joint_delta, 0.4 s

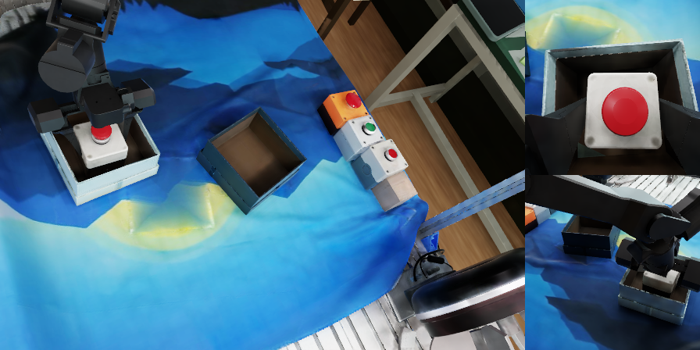R joints -31 124 93 -34 -18 -30, 460 -214 66, 50 6 -87, 6 -100 -4, 67. Camera 835 -361 759, -28 48 -83, 42 84 35

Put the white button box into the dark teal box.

R508468607366504507459
